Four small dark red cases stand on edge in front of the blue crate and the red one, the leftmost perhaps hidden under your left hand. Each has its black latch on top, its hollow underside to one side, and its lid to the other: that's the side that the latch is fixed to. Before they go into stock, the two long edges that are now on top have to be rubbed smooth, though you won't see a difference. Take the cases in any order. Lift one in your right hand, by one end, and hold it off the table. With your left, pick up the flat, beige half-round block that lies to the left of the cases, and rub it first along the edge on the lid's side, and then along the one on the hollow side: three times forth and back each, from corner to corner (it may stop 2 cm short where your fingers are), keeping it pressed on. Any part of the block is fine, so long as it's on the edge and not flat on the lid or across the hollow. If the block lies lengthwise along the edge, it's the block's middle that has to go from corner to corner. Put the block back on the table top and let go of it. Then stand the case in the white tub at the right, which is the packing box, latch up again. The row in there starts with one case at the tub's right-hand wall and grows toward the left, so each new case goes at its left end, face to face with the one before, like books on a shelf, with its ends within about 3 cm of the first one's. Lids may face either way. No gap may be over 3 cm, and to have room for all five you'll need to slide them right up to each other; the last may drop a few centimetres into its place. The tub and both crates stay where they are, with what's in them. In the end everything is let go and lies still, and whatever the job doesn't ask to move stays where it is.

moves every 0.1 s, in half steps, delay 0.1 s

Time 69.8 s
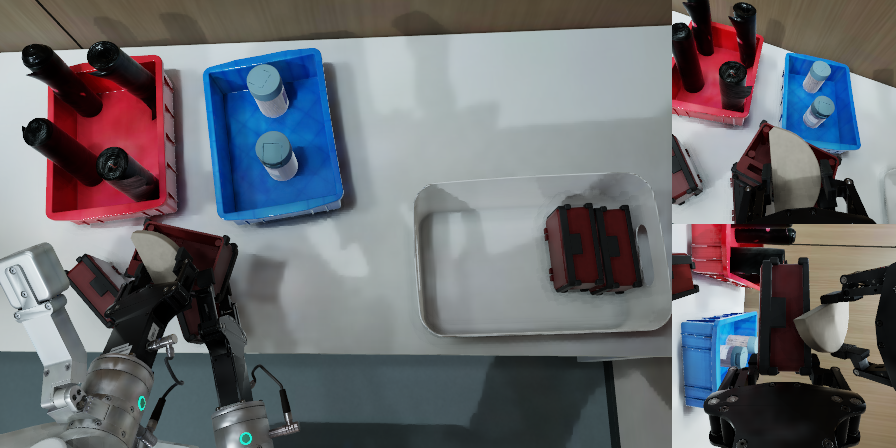C574 R447667276473513595509599489046e524607203 L438655278496561579593472526046e363605204

L449506512506498504500
L431508517506498504500
L451508512e471480488
L456508507e475478492
L455504509502498504500
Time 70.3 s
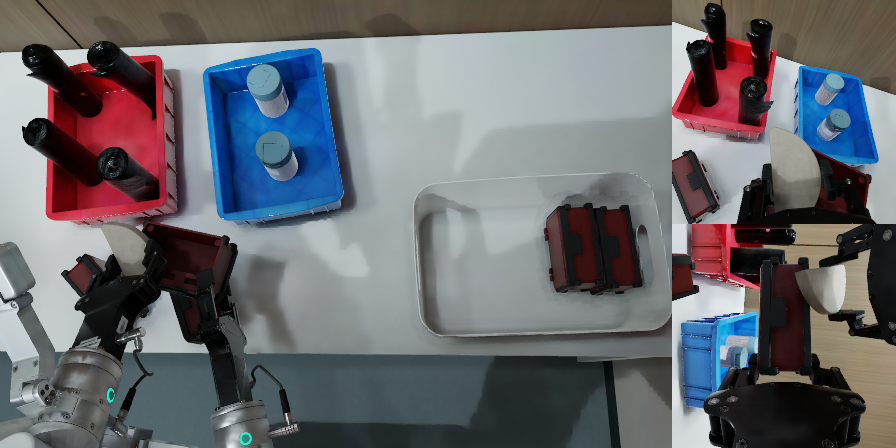C574 R447667276473513595509599489046e524607203 L427656281495558582593473525046e357602201

L451506512
L472504506502500502500
L476504506504500502500
L478506504504500502500e492486497
L476506504502498502500e492482497
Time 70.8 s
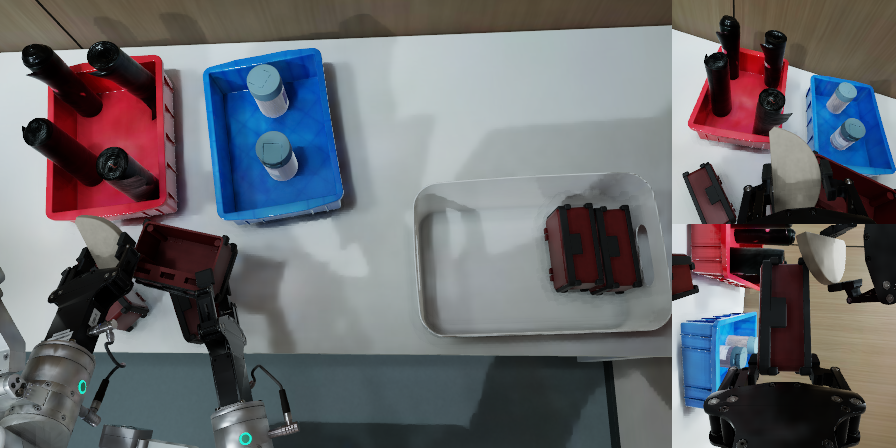C574 R447667276473513595509599489046e524607203 L420656283493556583593474525046e353600199

L482502503
L486490495
L483480489
L487484493
L494492498
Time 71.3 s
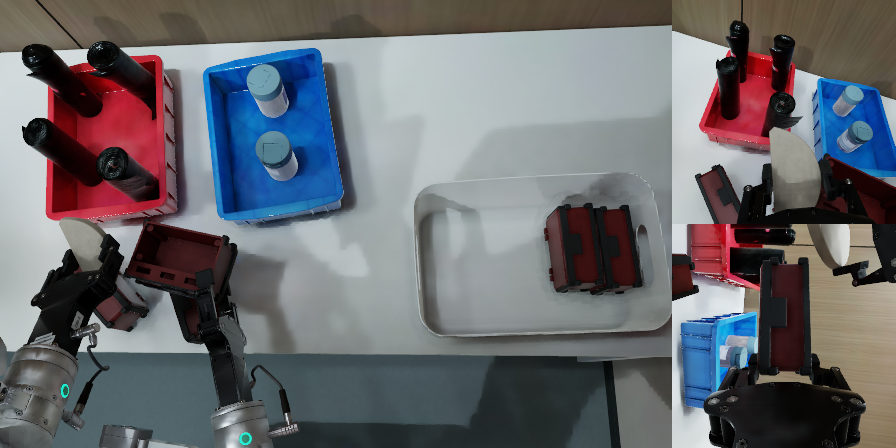C574 R447667276473513595509599489046e524607203 L416654282492555583593475526046e350597198

hold
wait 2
L474500500496504502500
L450498500492510505500
R510498501496504504490 L430504501488514507500
R522496502493508511490 L426514499484516507500
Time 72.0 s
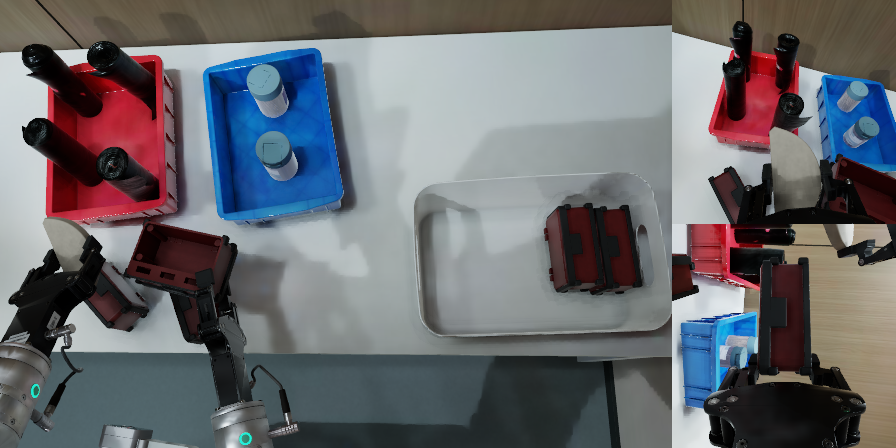C574 R447667276474513596507599488046e525607203 L409655282497559580596479520046e343595193

R524498502493508511490 L432518499486512507500
R532498500491510513490 L436526499486512507500
R540498499485514517490 L439538494485516509500
R536498499487514515490 L446534496486512507500
R536498499489514515490 L446534496486514507500
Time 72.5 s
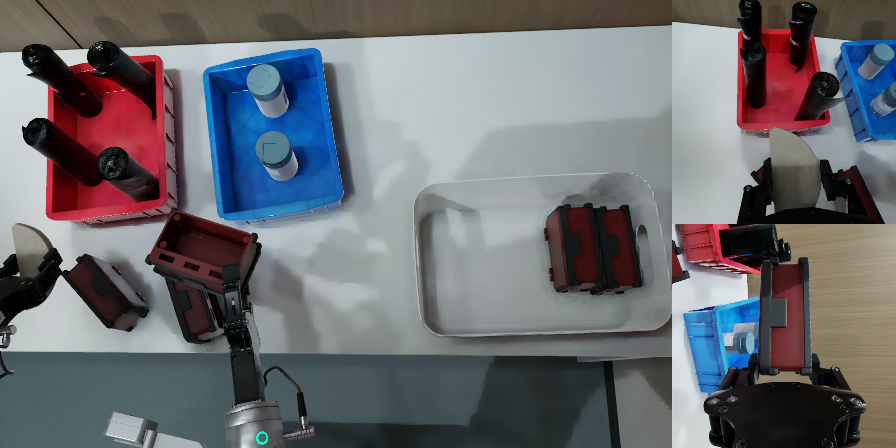C574 R455665277481518596495598481046e531607201 L395661281503569572599487509046e334592184

R542498499485516517490 L444540496485518509500
R538498499487514515490 L446536496487512509500e485508481
R534496500489512517490e531510482 L450536496486512507500e489510485
R540498499487514519490 L447544494484516507500
R540502499487514515490 L448540496486512507500
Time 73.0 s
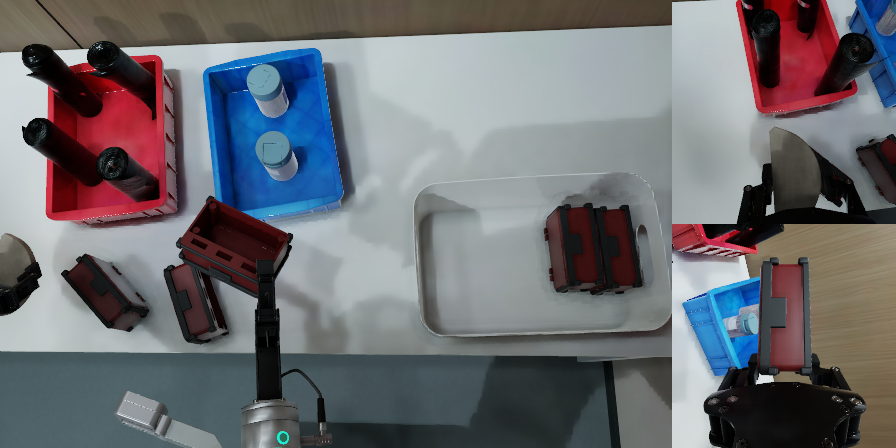C574 R464663277489526596478594473046e538607197 L384670279508578562600494495046e331593180

R534498500487514515490 L454546495486512507500
R536498499487514517490 L454554495486514507500
R538498499487514517490 L453558493486514507500
R538500497487514515490 L465564492488510507500
R538498499487514517490 L476572496492506505500
